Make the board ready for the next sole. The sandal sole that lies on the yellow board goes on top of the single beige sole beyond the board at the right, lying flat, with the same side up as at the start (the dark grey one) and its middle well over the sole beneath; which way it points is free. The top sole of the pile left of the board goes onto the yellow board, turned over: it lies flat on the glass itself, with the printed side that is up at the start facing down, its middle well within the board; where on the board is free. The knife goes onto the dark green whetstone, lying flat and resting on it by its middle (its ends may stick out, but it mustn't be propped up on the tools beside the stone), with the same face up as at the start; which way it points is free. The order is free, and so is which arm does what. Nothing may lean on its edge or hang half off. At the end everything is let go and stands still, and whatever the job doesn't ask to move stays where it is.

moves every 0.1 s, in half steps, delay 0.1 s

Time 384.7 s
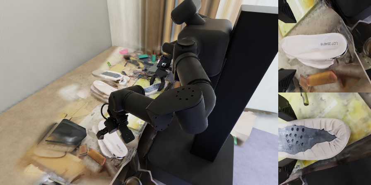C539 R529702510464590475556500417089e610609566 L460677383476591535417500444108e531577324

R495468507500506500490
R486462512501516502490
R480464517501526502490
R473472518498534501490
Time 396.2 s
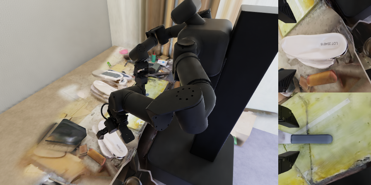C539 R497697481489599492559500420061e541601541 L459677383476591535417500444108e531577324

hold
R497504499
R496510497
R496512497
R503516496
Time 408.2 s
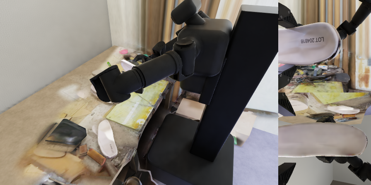C539 R484644495426500433500400499108e600606569 L497644487539500592500600500085e476587366

R486500489
R488500490
R489500492
R487500493
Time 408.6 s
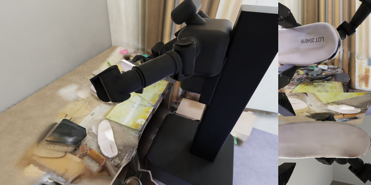C539 R481644493426500433500400499108e598608568 L497644487539500592500600500085e476587366

R487500493
R494500496500502500460
R497500499500502500460
R504502498500500500460
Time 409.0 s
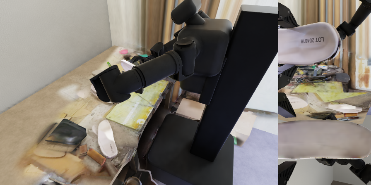C539 R479643492425500433501400499087e596609567 L497644487539500592500600500085e476587366

R504504498499500498460
R504502498499500498460
R504502498499500498460
R504502498499500498460
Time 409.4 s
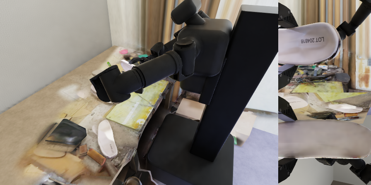C539 R479643492425500433501400499084e597609567 L497644487539500592500600500085e476587366

R504502498
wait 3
L500500500500500500524
L500500500500500500524
L499500498500500500521
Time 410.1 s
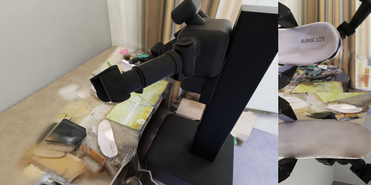C539 R480644492426501433499400499084e597608567 L497644487539500592500600500097e476587366

R496496502 L501502497500500500510
R495496503
R495496503
R496496502
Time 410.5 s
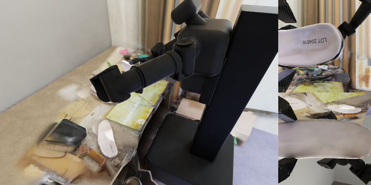C539 R480644492426501433499400499084e597609567 L497644487539500592500600500108e476587366

R496498502
L495500485
L489498470
R504504503503500496490 L476496452
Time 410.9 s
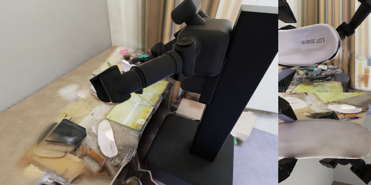C539 R479644492425501433500400499084e597608567 L496643484539500592500600500108e477586364

R506510504506502490490 L470494441
R513514507509506482490 L460492426
R517518507511508477490 L457490414
R524526508514508470490 L450492406
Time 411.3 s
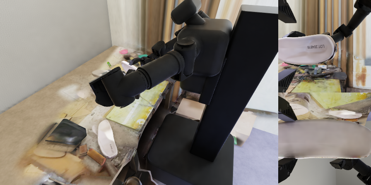C539 R481647493424514437488401493084e600605569 L490642468540499592500600501108e482583356

R527530509516510465490 L450490402
R530530511517512462490 L454492409
R532532511518510460490 L458492421
R531534509519510459490 L467494438
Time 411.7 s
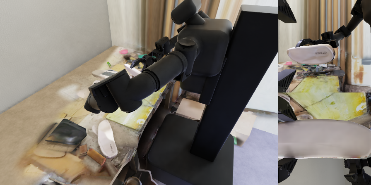C539 R487656496428544447459411482084e604600571 L482640449540499592500600501108e487581349

R527530509520512461490 L470494450
R523536497520512461490 L479496463
R519542488520510461490 L483498475
R516548474518510460490 L492498488
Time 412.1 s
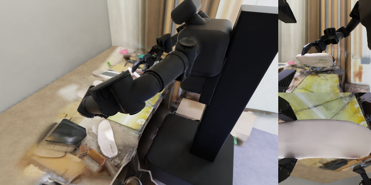C539 R491664499439570462435429474084e602601571 L478639442539500592500600500108e489580347

R510552470518512460490 L494500496
R508554467518510460490
R507558470519510459490e410560447
R507560474519510459490e407552440
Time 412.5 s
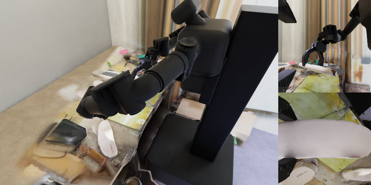C539 R494677495466592481412461473084e584612563 L478639441539500592500600500108e489580347

R508560471518512460490
R504558478519510463490
R504554478517508467490
R504556487512506476490
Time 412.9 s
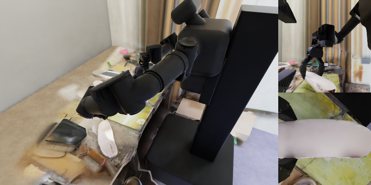C539 R496689490492600495403491477084e568619551 L477639441539500592500600500108e489580347

R503560492510504484490
R505554497506504490490
R505542497504502494490
R506530499e491498496
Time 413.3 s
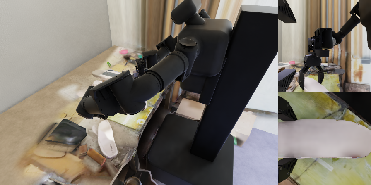C539 R496699489499600500402499480084e562621545 L477639441539500592500600500108e489580347

R507522496e493496499
R503512501
R503508501
R504506500
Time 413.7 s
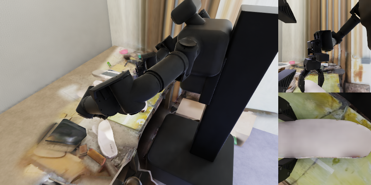C539 R496702489499600500402499480084e561621544 L477639441539500592500600500108e489580347

R505504497
R505504497
R505504497
R504504500
R504502498
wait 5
R500500500500500500524
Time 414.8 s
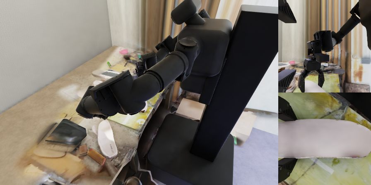C539 R496702489500600500402500479084e561621544 L477639441539500592500600500108e489580347

R500500500500500500524
R500500500500500500521
R500500500500500500511
hold
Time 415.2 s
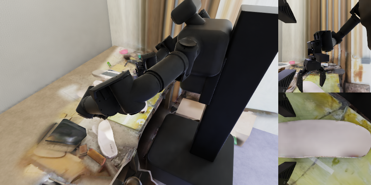C539 R496702489500600500402500479106e561621544 L477639441539500592500600500108e489580347

hold
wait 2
R500470500
R500438500
R490408503
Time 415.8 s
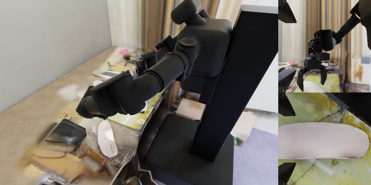C539 R498697488502600500402502479108e560619545 L477639441539500592500600500108e489580347

R489396505
R488408504
R488424504e470444524
R493458504e476456519
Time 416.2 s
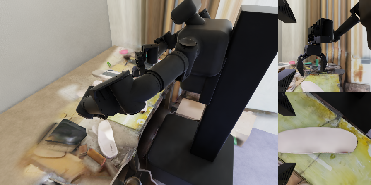C539 R498681488502600500402501480108e557614548 L477639441539500592500600500108e489580347

R491480509
R498498505
R497498504
R497498504
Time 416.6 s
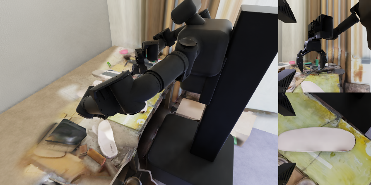C539 R497678489500600500402500479108e554609550 L477639441539500592500600500108e489580347

R497498504
hold
hold
hold
hold
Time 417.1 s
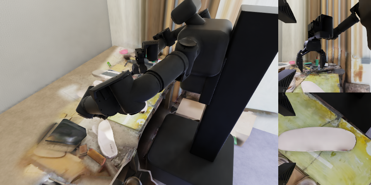C539 R497678489500600500402500479108e554609550 L477639441539500592500600500108e489580347

hold
hold
hold
hold
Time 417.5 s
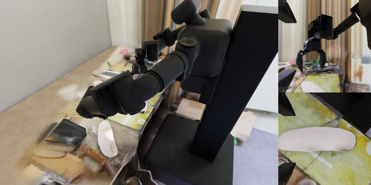C539 R497678489500600500402500479108e554609550 L477639441539500592500600500108e489580347

hold
hold
hold
hold
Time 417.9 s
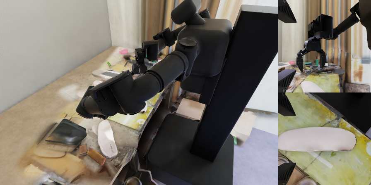C539 R497678489500600500402500479108e554609550 L477639441539500592500600500108e489580347

hold
hold
hold
hold
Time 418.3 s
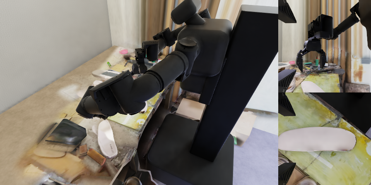C539 R497678489500600500402500479108e554609550 L477639441539500592500600500108e489580347

done
